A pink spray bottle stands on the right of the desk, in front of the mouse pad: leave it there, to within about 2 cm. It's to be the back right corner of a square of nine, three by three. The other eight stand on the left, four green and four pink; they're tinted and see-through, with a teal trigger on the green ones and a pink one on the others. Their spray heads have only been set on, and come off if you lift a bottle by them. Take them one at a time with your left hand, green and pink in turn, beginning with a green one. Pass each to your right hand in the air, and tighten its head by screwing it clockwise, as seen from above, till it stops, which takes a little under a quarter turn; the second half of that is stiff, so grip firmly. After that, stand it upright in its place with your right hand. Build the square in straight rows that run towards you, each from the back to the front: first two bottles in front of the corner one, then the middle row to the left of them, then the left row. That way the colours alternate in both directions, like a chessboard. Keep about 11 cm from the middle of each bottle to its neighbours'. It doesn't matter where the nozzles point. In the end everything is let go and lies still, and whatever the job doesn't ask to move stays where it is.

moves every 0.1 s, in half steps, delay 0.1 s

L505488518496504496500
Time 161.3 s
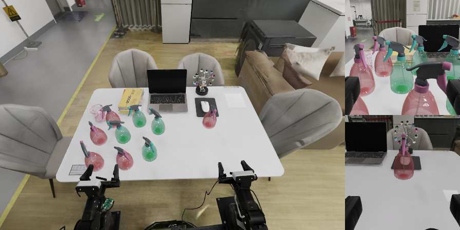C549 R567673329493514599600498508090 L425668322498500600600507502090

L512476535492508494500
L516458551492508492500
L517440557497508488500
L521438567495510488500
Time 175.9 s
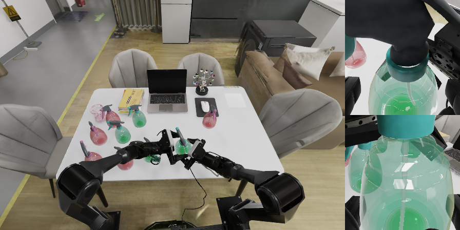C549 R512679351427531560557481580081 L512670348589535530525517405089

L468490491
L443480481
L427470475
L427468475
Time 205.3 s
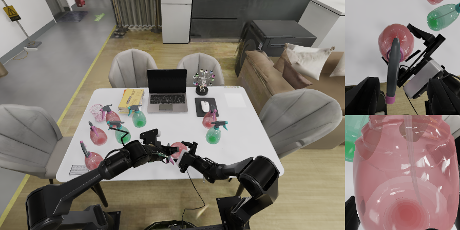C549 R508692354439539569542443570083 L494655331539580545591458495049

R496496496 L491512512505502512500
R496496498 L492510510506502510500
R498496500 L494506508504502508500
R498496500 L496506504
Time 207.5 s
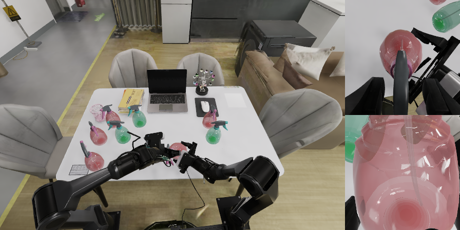C549 R507692354438539568541442570083 L495665336537579549593464487024

L500504504500500498477
L500504502500500498487
L500504502498498498487
L500504502498498498487
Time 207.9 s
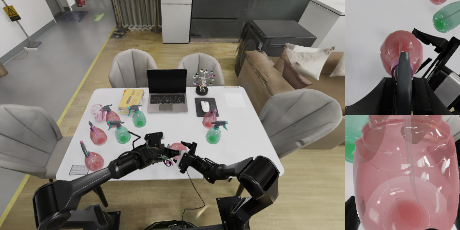C549 R508692354438539568541442570083 L495665336537579549593465486014

L500504502510518510490
L500504502521540525490
L498504500536568546490
L498502500545586558490
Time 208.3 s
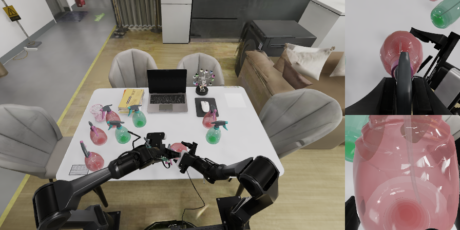C549 R508692354439539569542442570083 L495666337538578549591476467014

L498502500551598566490
L498502500553602568490
L498502500551596564490
L498502500547590560490
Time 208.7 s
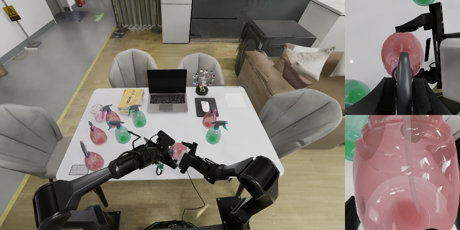C549 R508692353439539569541442570083 L495666337538578549561519423014

L498502500538574550490
L498502500532562544490
L498502498521538527490
L498504496511522517490
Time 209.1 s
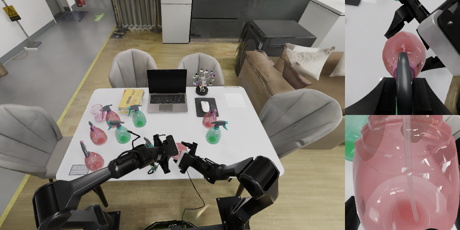C549 R508692354439539569542443570083 L495665338539578550529541413014

L496504498507516514490
L496504498507514512490
L496504498507514512490
L496504498507514512490
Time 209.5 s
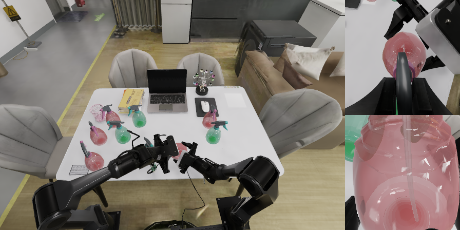C549 R508692354439539569542443570083 L495665338539578549527542413014

L496504498507514512490
L496504498506512510490
L496504498506510510490
L496504498504508508490
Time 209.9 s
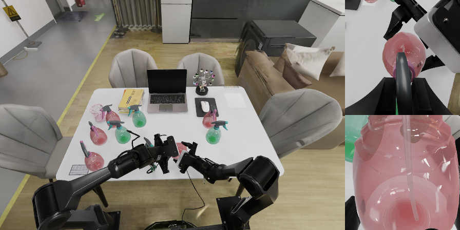C549 R508692354439539569542443570083 L495665338539578550524544413014

L496504498502506506490
L496504498
L498504498
L498504498
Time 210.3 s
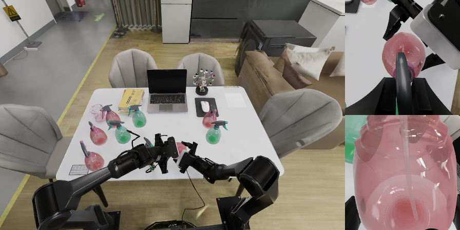C549 R508691354439539569543443570082 L495665338539578550519546413014

L498504498
L498504498498498500524
L498502498498498500524
L500502498496494496518
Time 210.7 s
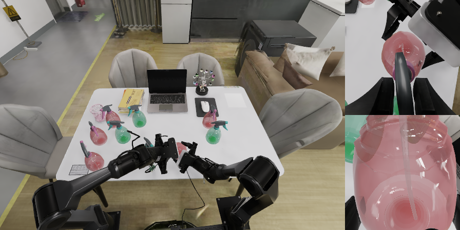C549 R507691353438539568540441570082 L493667337536579549510549413035

R506502502 L510490502495486484500
R508502504496504504490 L512486503495484482500
R506502502496504504490 L512486503495488484500
R504502502 L510488502497490488500
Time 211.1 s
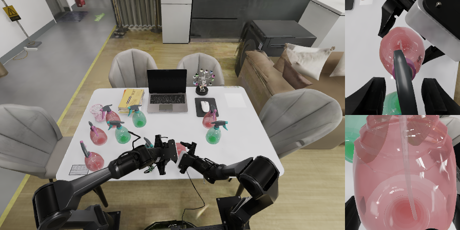C549 R507691353437539567540441571082 L493667337536579549515547413036

R504502502 L502478494498494492500
R504502502 L495468488498496494500
R504502502 L481448473
R504502502 L470432461
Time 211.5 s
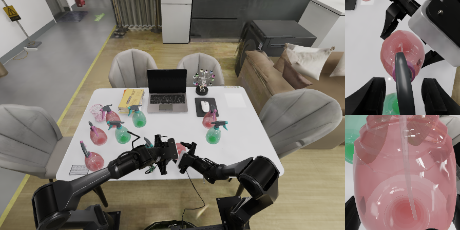C549 R507691353437539567540442571082 L493664336537579549518546413036

L473446467
R522502505494514506490 L473456475502498498513
R542504508487526511490 L473466481504496496513
R558506511483538517490 L468478491508494492507
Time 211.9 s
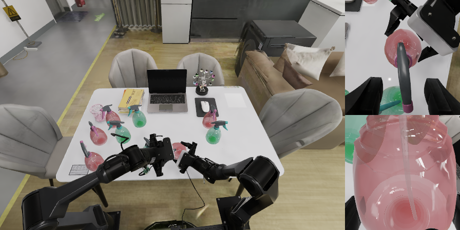C549 R509691354440539570545445570082 L490656331538578550520546413048

R566506511481542519490 L466490504513490489500
R568506509483542521490 L463510518515488487513
R566506507485542521490 L467520529519486483513
R566506505487542519490 L464524534519486479521
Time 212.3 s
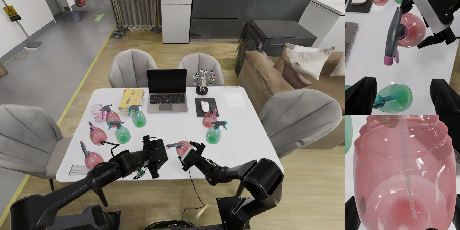C549 R520692356454540579567457561082 L485657332541571557528550418061

R566506505487542519490 L464524534519486477515
R566506503489540520490 L464522534519488477521
R566508503489540520490 L466522533519488477515
R566508501489540520490 L467524531517490475508
